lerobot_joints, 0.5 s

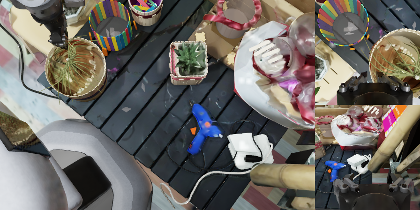R joints -118 52 43 113 31 -6 -12, 287 -332 198, 76 20 -62, 26 -96 0, 90. L joints -31 -37 127 -109 -105 21 -18, 238 287 119, -5 -8 -100, -52 -85 10, 21. Camera 204 -145 1115, 12 15 -98, 78 -62 0
{"right_j1.pos": -118.3, "right_j2.pos": 51.8, "right_j3.pos": 42.5, "right_j4.pos": 113.3, "right_j5.pos": 30.5, "right_j6.pos": -6.3, "right_j7.pos": -12.0, "right_grip.pos": 100, "left_j1.pos": -31.3, "left_j2.pos": -36.6, "left_j3.pos": 127.4, "left_j4.pos": -109.5, "left_j5.pos": -104.6, "left_j6.pos": 21.0, "left_j7.pos": -18.4, "left_grip.pos": 23}

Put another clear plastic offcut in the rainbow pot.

{"right_j1.pos": -118.3, "right_j2.pos": 51.8, "right_j3.pos": 42.5, "right_j4.pos": 113.3, "right_j5.pos": 30.5, "right_j6.pos": -6.3, "right_j7.pos": -12.0, "right_grip.pos": 100, "left_j1.pos": -50.4, "left_j2.pos": -28.8, "left_j3.pos": 131.1, "left_j4.pos": -122.2, "left_j5.pos": -111.4, "left_j6.pos": 31.9, "left_j7.pos": -25.0, "left_grip.pos": 50}
